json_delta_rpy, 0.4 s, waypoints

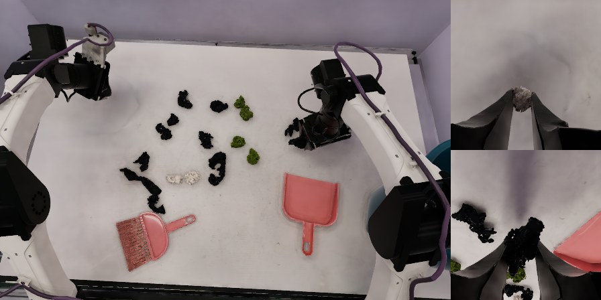R 434 -206 53, 5 -13 -99, -94 -34 -1, 28. L 557 346 73, 55 -24 -80, -43 -90 -2, 18. Camera 147 2 763, 34 1 -94, 4 -100 1

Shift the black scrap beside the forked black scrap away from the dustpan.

{"right": {"position": {"x": -8.0, "y": -0.7, "z": 35.3}, "rotation": {"roll": -0.2, "pitch": 0.4, "yaw": -0.5}, "grip": 0.28}, "left": {"position": {"x": 14.2, "y": 18.2, "z": -29.8}, "rotation": {"roll": -1.1, "pitch": -0.4, "yaw": -0.2}, "grip": 0.16}}
